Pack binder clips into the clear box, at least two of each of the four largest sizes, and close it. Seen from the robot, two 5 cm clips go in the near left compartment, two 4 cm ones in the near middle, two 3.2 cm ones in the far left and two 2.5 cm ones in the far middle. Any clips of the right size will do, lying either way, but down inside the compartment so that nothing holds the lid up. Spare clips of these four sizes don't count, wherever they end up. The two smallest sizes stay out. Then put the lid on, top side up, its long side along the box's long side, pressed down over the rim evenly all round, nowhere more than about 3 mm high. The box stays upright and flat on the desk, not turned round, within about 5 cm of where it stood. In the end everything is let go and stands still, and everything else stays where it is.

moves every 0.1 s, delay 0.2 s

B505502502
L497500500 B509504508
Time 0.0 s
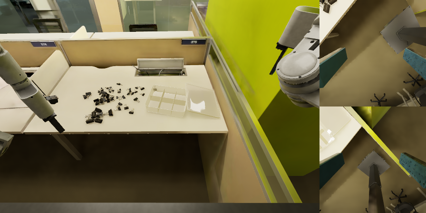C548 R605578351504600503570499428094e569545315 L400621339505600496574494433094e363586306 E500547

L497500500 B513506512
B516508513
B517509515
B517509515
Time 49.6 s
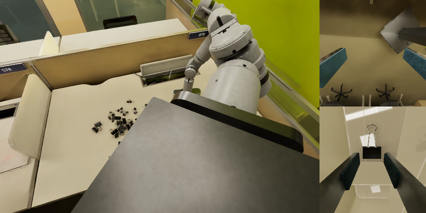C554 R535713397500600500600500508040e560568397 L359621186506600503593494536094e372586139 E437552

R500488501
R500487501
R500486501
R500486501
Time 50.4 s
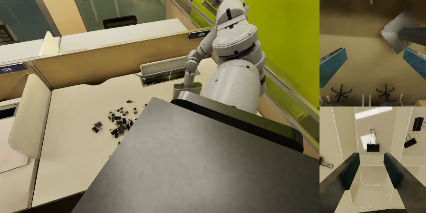C554 R535701397499600500600501508040e567560396 L359621186506600503593494536094e372586139 E437552

R494487500
R494487500
R495488499
R498494500
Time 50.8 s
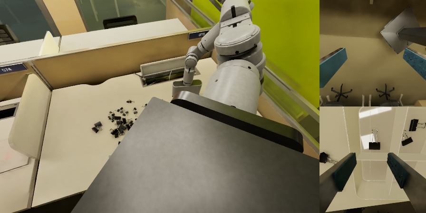C554 R533696397500600500600500508052e569557396 L359621186506600503593494536094e372586139 E437552

hold
hold
hold
R496500501e497501501
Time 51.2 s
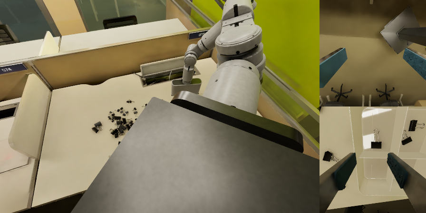C554 R532694396500600500600500508052e570557395 L359621186506600503593494536094e372586139 E437552

R487502503500503500500e491505503
R475504506501505500500e483511505
R463506506502507499500e475517506
R453508504502509499500e469522506
R446509501502511500500e465525505
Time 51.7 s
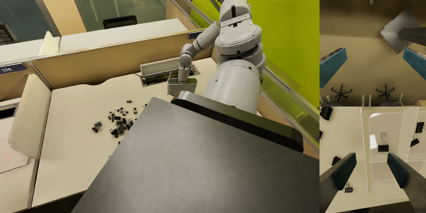C554 R524695399500600502600500501052e565560396 L359621186506600503593494536094e372586139 E437552

R441509496501513501500e462528502
R439509489500515501500e461530499
R441509483500517501500e461531496
R444508478499517501500e463530492
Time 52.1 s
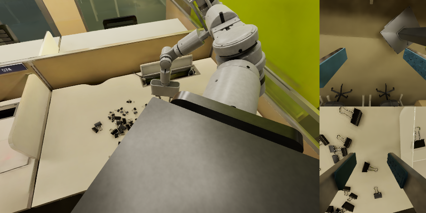C554 R500698399500600504598501481052e550571398 L359621186506600503593494536094e372586139 E437552

R450507475498517501500e466529490
R458506474498515501500e471526489
R467505476498513500500e476521489
R477504481498510500500e482516491
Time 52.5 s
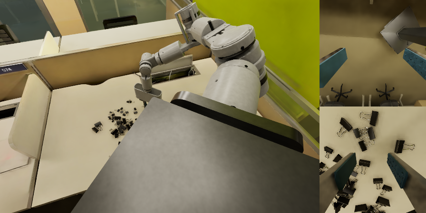C554 R477701390499600502589502455052e535583395 L359621186506600503593494536094e372586139 E437552

R486502488499506500500e490509494
R496500496e496503498
hold
hold
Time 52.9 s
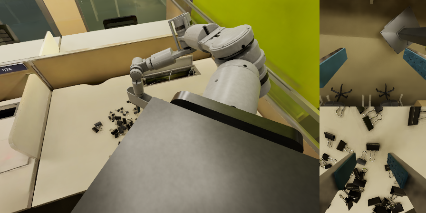C554 R468703384499600500583501444052e528590392 L359621186506600503593494536094e372586139 E437552

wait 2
R502506501500501500495
R503511502500502500495
R504512503500503500500
R504513502500503500500
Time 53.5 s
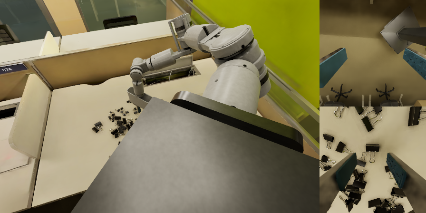C554 R469704384500600500582501443049e528590391 L359621186506600503593494536094e372586139 E437552

R503509501
R501509501
R500512501
R500514499
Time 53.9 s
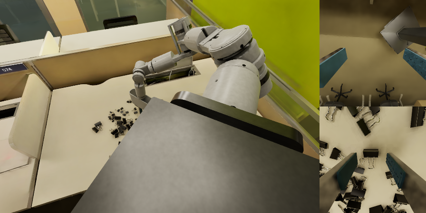C554 R470709385500600501580501440048e528593390 L359621186506600503593494536094e372586139 E437552

R500514499
R500508499
R500505500
R500506500
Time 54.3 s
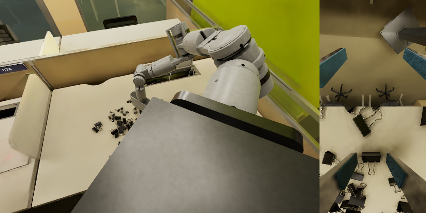C554 R470715385500600501580501439048e527596388 L359621186506600503593494536094e372586139 E437552

R500504500499501500473
R500501500499501500473
R500500500500500500484
R500499500500500500491
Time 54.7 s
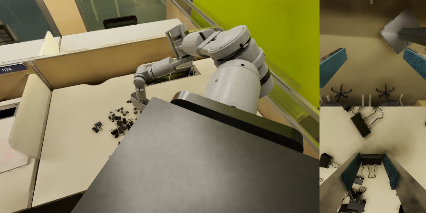C554 R470717386500600500579500439034e526597388 L359621186506600503593494536094e372586139 E437552

R500499500500500500491
R500500499500500500491
R499493500
R500487500
R500486500
R500486501
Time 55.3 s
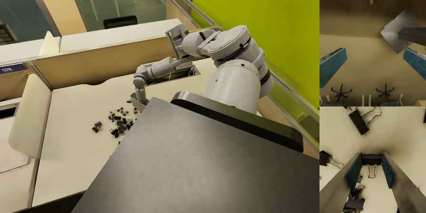C554 R470716384500600500580500440031e527597388 L359621186506600503593494536094e372586139 E437552

R500486501
R500490501
R502490500
R505488500
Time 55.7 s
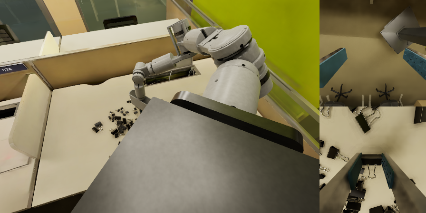C554 R469710384500600500580500440031e528593390 L359621186506600503593494536094e372586139 E437552

R506487501
R506487501
R505487501
R503491501
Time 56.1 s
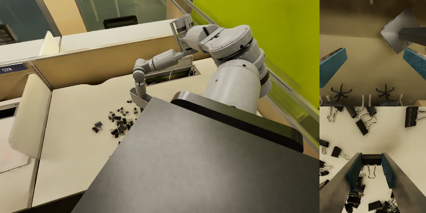C554 R471705384500600499580500440031e530591392 L359621186506600503593494536094e372586139 E437552

R501497500
hold
hold
hold
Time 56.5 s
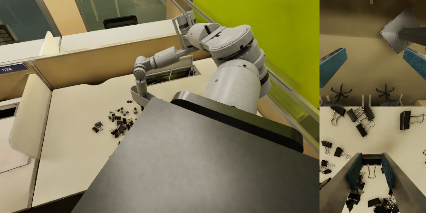C554 R472702385500600500580500440031e532588393 L359621186506600503593494536094e372586139 E437552

R504499502500499500490e502497501
R514499508500496500490e508490505
R526497516500493499490e514481508
R538496522499492499490e520474510
R547494526499492499490e527468510
R556492529499493499490e532465509
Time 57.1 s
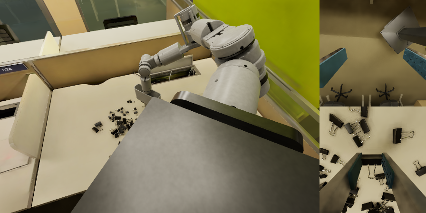C554 R481702389501600499584499446031e537582395 L359621186506600503593494536094e372586139 E437552

R562490530499494500490e536463506
R566490529500497500490e538465502
R564489526501499501490e538468498
R559489521e535472496
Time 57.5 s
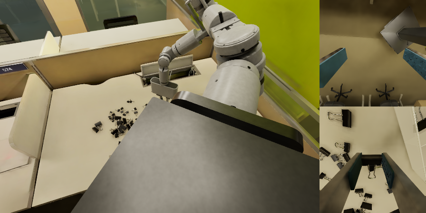C554 R506699401502600497590497457031e551568398 L359621186506600503593494536094e372586139 E437552

R550491516501501501490e530478494
R538494511502502501490e523484495
R523496506e513491496
R508498502e505496499
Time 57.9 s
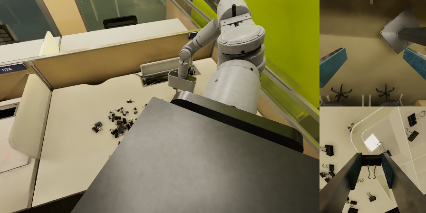C554 R530695409500600499590499457031e564557397 L359621186506600503593494536094e372586139 E437552

hold
hold
hold
hold
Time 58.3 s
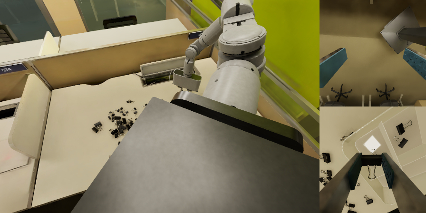C554 R535694411500600500590500455031e567555396 L359621186506600503593494536094e372586139 E437552

R500505500
R499511500
R499514500
R500512500
R500512499
R500513500
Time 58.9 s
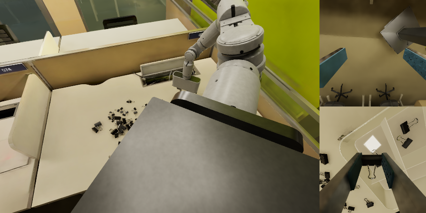C554 R534698411500600500590500456031e564558397 L359621186506600503593494536094e372586139 E437552

R501513500
R501513499
R500509499
R500509499
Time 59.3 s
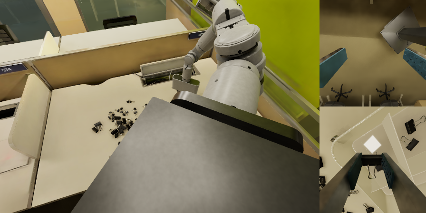C554 R534704411500600500590500456031e561562398 L359621186506600503593494536094e372586139 E437552

R500512500
R501514500
R501514499
R501509499
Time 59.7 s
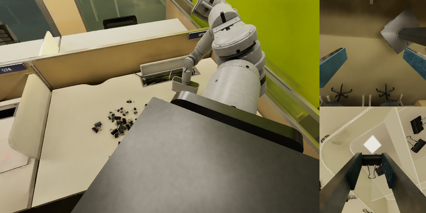C554 R534709411500600500590500456031e558565398 L359621186506600503593494536094e372586139 E437552

R500506499
R500506500
R500503500500500500514
R500500500500500500509
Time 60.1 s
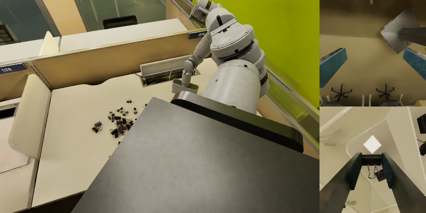C554 R534713411500600500590500456031e557569398 L359621186506600503593494536094e372586139 E437552

hold
hold
hold
hold
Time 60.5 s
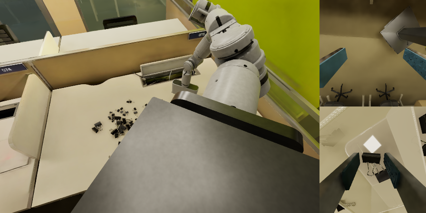C554 R534713411500600500590500456040e556569398 L359621186506600503593494536094e372586139 E437552

hold
R500494500
R500488500
R500486500
R500486501
R500487501
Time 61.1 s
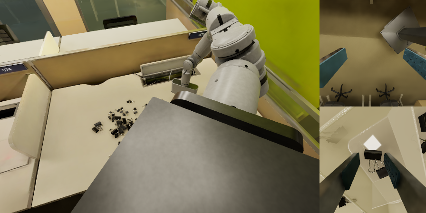C554 R533711410500600500590500457040e557567398 L359621186506600503593494536094e372586139 E437552

R500487501
R499486500
R499486500
R500486501
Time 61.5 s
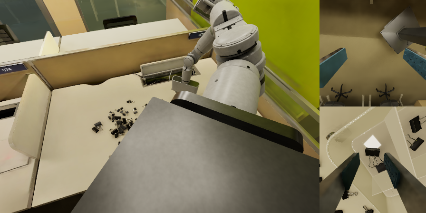C554 R534705410500600500590500457040e560563398 L359621186506600503593494536094e372586139 E437552

R500487501
R498488499500500500530
R496487497500500500530
R495487496500500500519
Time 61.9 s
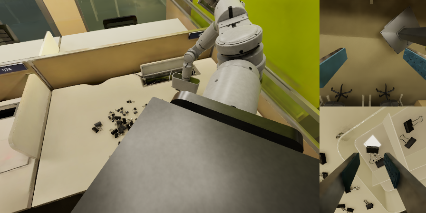C554 R533699410500600500590500457045e563559398 L359621186506600503593494536094e372586139 E437552

R495487496500500501506
R496488497
R498494499
R499498501
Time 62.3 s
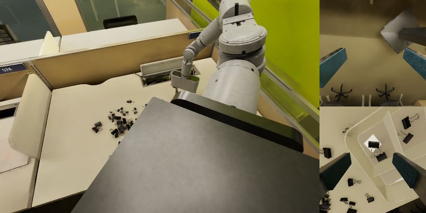C554 R532694409499600500590500457070e566556397 L359621186506600503593494536094e372586139 E437552

hold
hold
hold
R499500498500498499500e498500501
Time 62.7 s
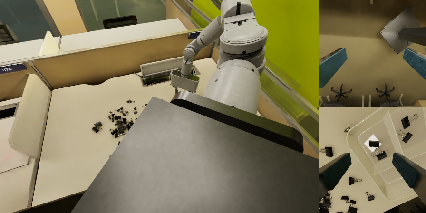C554 R531693408499600500590501457070e566555397 L359621186506600503593494536094e372586139 E437552

R494502495499492499500e493502502
R486504490499485499500e488505503
R480505485498478499500e482507504
R475506480497471498500e477509505
R470507476497467498500e472512505
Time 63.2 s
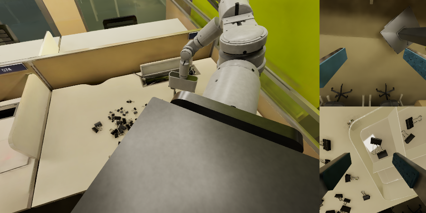C554 R528694406501600499596499472070e563556397 L359621186506600503593494536094e372586139 E437552

R468508472497462498500e469514504
R466509468497459499500e466516503
R464509465497456499500e464517501
R462508462497454500500e462520498
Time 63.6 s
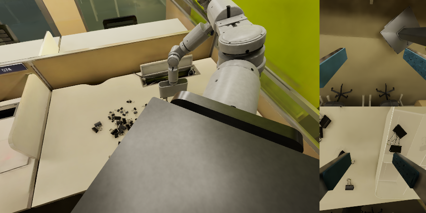C554 R515697395505600496596496526070e551562399 L359621186506600503593494536094e372586139 E437552

R461508460496453500500e461520496
R462507459497453501500e461521493
R462506457497454502500e462521490
R463505456498455502500e463522488
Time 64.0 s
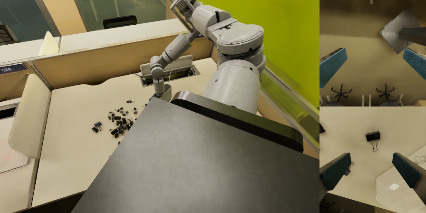C554 R498701378508600497555498584070e534570398 L359621186506600503593494536094e372586139 E437552

R464504456499458503500e466522486
R466502457499461503500e469520485
R469500460499464503500e472517485
R472499463499469504500e476515485
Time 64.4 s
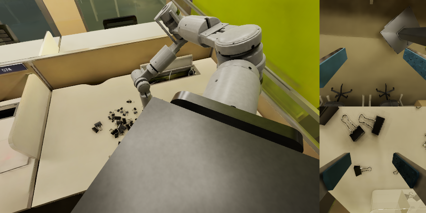C554 R482703360506600499490501599070e519579393 L359621186506600503593494536094e372586139 E437552

R476499468499474504500e480513486
R481498473500479503500e484510488
R486498480500485502500e488508491
R492499489500492501500e493504495
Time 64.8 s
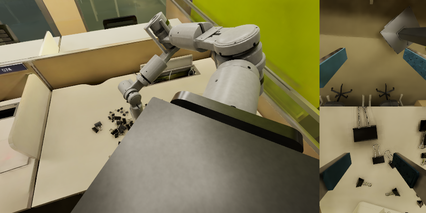C554 R471703345501600500447500585070e510585388 L359621186506600503593494536094e372586139 E437552

R498499496e498501498
hold
hold
hold
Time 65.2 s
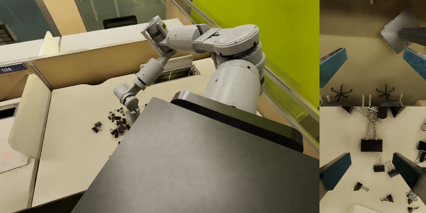C554 R468702341500600500438500579070e507588385 L359621186506600503593494536094e372586139 E437552

hold
R500506500500500500495
R500512500500501500495
R501513499
R501513498
R500511499
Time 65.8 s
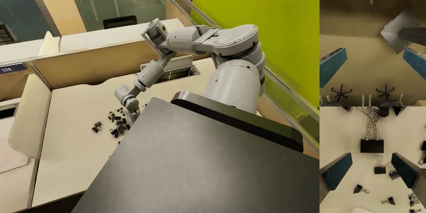C554 R468706340500600500439500579066e507589384 L359621186506600503593494536094e372586139 E437552

R500511499
R500513499
R500513499
R501511500
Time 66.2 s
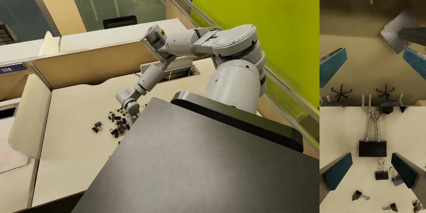C554 R468711340500600500439500579066e506593383 L359621186506600503593494536094e372586139 E437552

R501508500
R500507500
R499503499500500500473
R500500499500500500473
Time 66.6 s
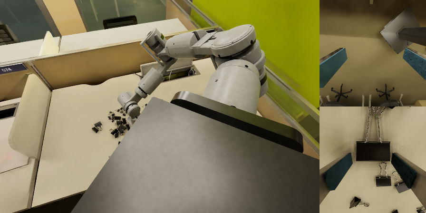C554 R469715340500600500439500579066e507595381 L359621186506600503593494536094e372586139 E437552

R500500500500500500484
R500500500500500500491
R500499500500500500491
R500500500500500500491
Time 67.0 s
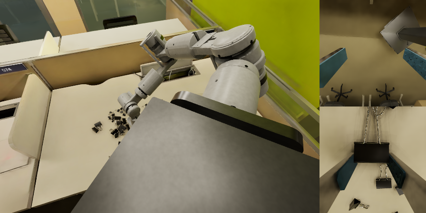C554 R468716340500600500439500579049e507596381 L359621186506600503593494536094e372586139 E437552

R504498503
R509495507
R506496504
R504493504
R505489505
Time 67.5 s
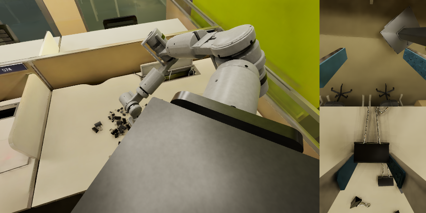C554 R470715340500600500438500579049e508595382 L359621186506600503593494536094e372586139 E437552

R505488505
R506488505
R506488505
R504492503
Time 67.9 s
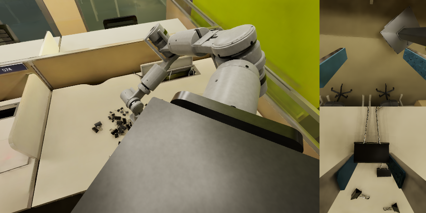C554 R472711342499600500438500578049e510592385 L359621186506600503593494536094e372586139 E437552

R503491503
R505488503
R505487504
R505488504
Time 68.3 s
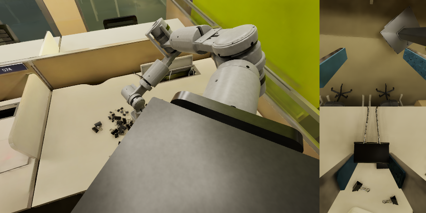C554 R474707343499600500438500578049e512589387 L359621186506600503593494536094e372586139 E437552

R504490503
R502495501
hold
hold
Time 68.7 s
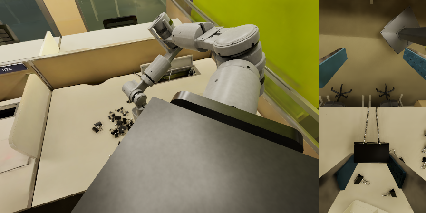C554 R476702345499600500438500578049e514586389 L359621186506600503593494536094e372586139 E437552

hold
R502500502e502498501
R506499509500497500490e504493504
R512498517501493499490e508487507
R518498525502490499490e511483510
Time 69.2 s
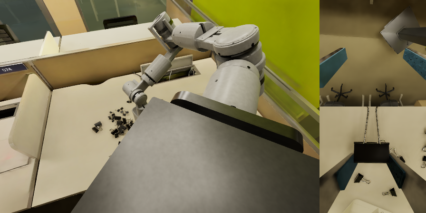C554 R477702346500600500437500578049e515584390 L359621186506600503593494536094e372586139 E437552

R523497531501488499490e516477512
R529495535501486499490e520474513
R534494538501486499490e523471513
R538492538501486498490e525470511
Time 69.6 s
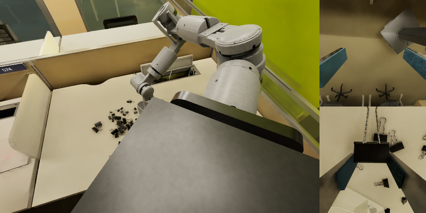C554 R486701357501600502425500566049e520576394 L359621186506600503593494536094e372586139 E437552

R541491536501486498490e528470510
R543490533500486499490e531470508
R544489529499487500490e533471506
R544489524499489500490e534473503
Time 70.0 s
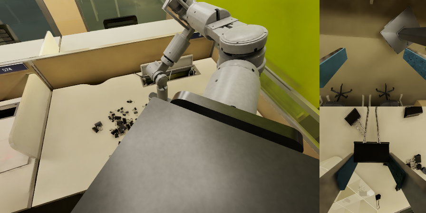C554 R504698373503600503411501546049e532564399 L359621186506600503593494536094e372586139 E437552

R542489519499490500490e533477501
R538490514498491501490e531480499
R534492509498493501490e529483498
R528493506499494502490e525487497
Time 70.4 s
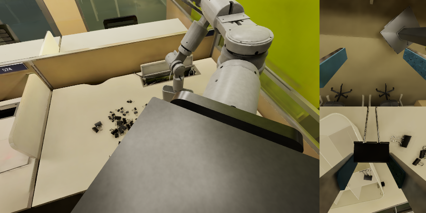C554 R523694383503600502404502529049e546553400 L359621186506600503593494536094e372586139 E437552

R523495503499495502490e520490497
R516496501499497501490e515493497
R509498500e509496498
R503499500e503499499
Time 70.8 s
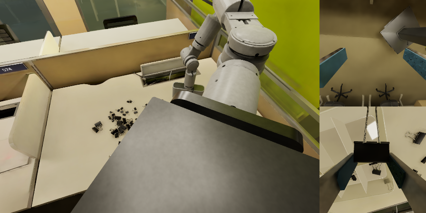C554 R534691385500600500402500520049e555547399 L359621186506600503593494536094e372586139 E437552

hold
hold
hold
hold
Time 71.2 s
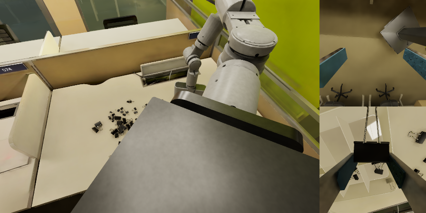C554 R536691385500600500402500520049e557547399 L359621186506600503593494536094e372586139 E437552

R501506501
R502511502
R504513502
R503513502
R504513502
R504513502
